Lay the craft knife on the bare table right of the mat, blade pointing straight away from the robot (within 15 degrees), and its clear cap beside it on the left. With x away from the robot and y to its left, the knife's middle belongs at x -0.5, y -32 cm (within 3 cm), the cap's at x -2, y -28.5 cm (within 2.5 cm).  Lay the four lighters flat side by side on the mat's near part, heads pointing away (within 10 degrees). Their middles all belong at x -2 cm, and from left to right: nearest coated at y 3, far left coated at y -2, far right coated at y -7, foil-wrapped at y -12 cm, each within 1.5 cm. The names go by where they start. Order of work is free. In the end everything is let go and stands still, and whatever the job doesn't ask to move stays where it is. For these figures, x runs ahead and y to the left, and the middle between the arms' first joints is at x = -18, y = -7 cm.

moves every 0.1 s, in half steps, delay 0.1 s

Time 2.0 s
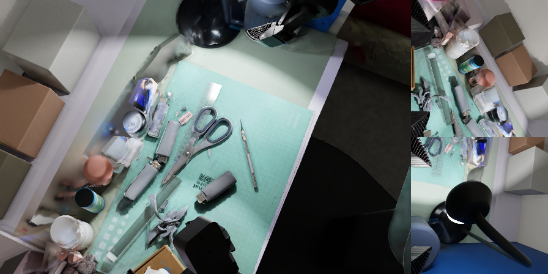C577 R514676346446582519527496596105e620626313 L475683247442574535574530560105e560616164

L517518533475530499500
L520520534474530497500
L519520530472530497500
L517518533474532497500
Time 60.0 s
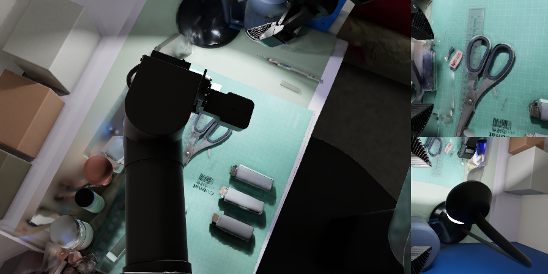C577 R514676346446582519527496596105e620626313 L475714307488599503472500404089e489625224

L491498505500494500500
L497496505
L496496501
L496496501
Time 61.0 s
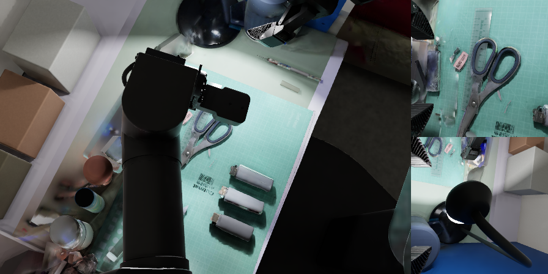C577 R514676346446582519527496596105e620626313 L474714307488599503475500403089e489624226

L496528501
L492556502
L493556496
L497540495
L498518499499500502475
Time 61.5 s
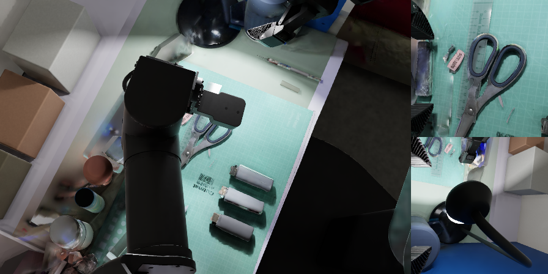C577 R514676346446582519527496596105e620626313 L473722308488599503476500403089e490624229

L499508498499500502475
L501502498501502502479
L501502498500502500491
L501504498500500500494
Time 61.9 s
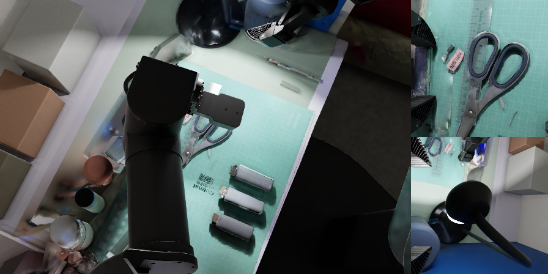C577 R514676346446582519527496596105e620626313 L472723308487599503475500403070e490624230

L501504498500500500494
L501502498500500500494
L512496497500498500504
L519490495
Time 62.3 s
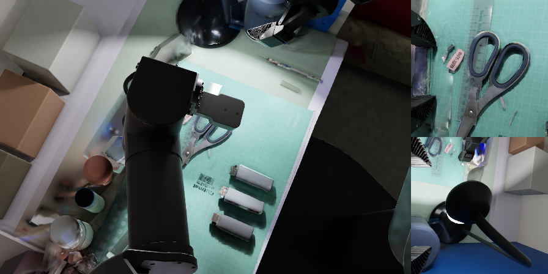C577 R514676346446582519527496596105e620626313 L473723308487599503476500403070e490625229

L528482495502496499500
L528476497504494499500
L518460499e489498476
L504446501e478490481
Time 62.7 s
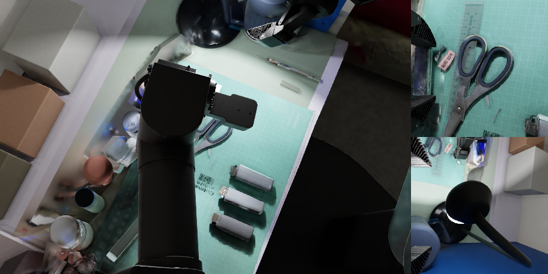C577 R514676346446582519527496596105e620626313 L478720306488599503479501402070e491626225

L493460504
L495484505
L498496501
L496496501
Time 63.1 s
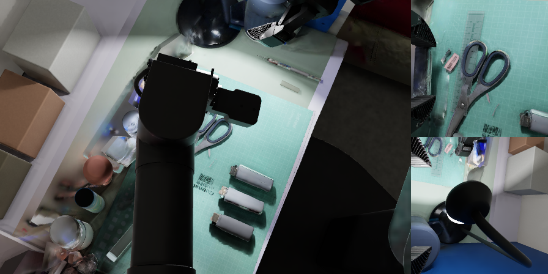C577 R514676346446582519527496596105e620626313 L478714307487599504479501402070e489625223

L498498501
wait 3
L519498495501484498500
L538500488505468495500
L558504484506462492500
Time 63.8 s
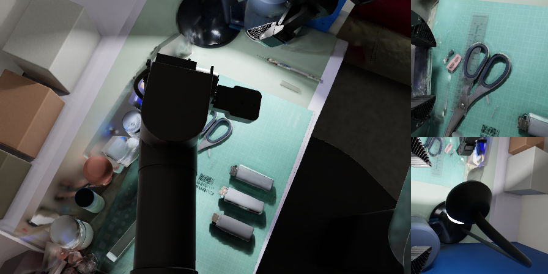C577 R514676346446582519527496596105e620626313 L479713306487599504487502401070e491627221

L559506482506462492500
L560504486508462490500
L559504482506462490500
L557502482506462490500
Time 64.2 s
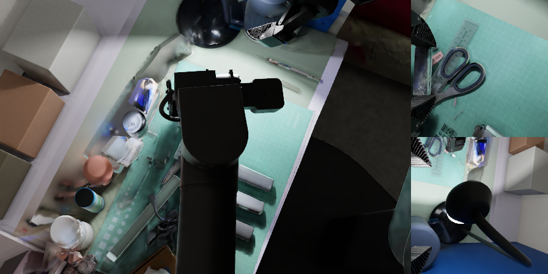C577 R514676346446582519527496596105e620626313 L489714303491599506515507401070e500633215

L560502484506464490500
L560504484504462491500e544516486
L560504486504462491500e545514490
L560502486504464491500
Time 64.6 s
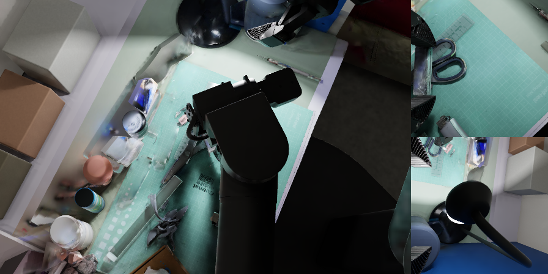C577 R514676346446582519527496596105e620626313 L498714300495600507543509410070e510636212

L562502485504464491500
L558502484504462491500
L560502484503462489500
L558502484503462489500
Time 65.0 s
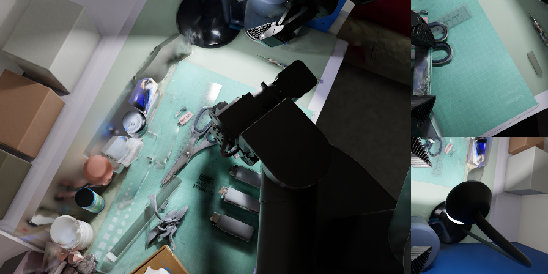C577 R514676346446582519527496596105e620626313 L509714296498600509566508425070e520639211

L557504487502462491500e546504502
L557506487502462491500e545502504
L555508487502466491500
L541508489500480492500
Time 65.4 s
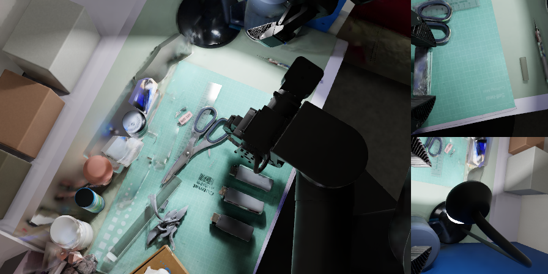C577 R514676346446582519527496596105e620626313 L519715294502599510584504446070e530640211

L523516494500484494500
L514522496501482496500
L519524493498482494500e514500507
L515520496499486496500e508500506
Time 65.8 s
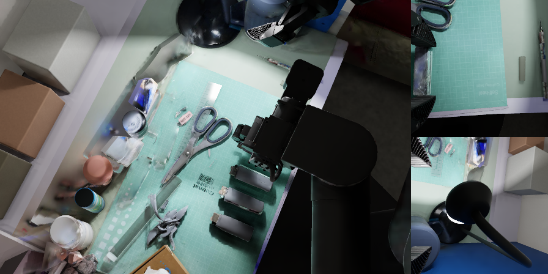C577 R514676346446582519527496596105e620626313 L523718293504599511591501458070e536640212

L508512498499492498500
L506510500
L504514499
L504516499
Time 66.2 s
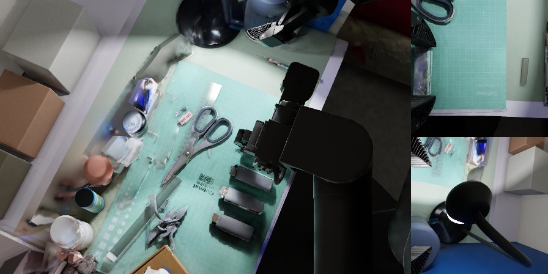C577 R514676346446582519527496596105e620626313 L524721292505599511593500463070e537640213

L504516499
L504512499e490500501
L504506499500502500514e489500499
L503504497500502500512
